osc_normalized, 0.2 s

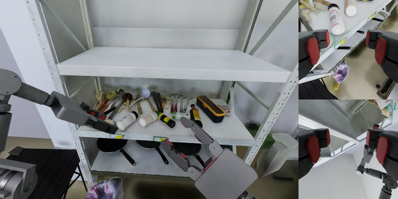R 578 -108 209, 69 67 27, -28 60 -75, 106. L 723 217 131, 45 -51 -73, -77 -63 -3, 106. Base. Camera 130 0 623, 87 0 -50, 0 -100 1

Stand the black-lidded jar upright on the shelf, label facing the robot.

[0.000, 0.000, 0.000, 0.000, 0.000, 0.000, -1.00, 0.000, 0.000, 0.000, 0.000, 0.000, 0.000, -1.00, 0.055, 0.019, 0.005]
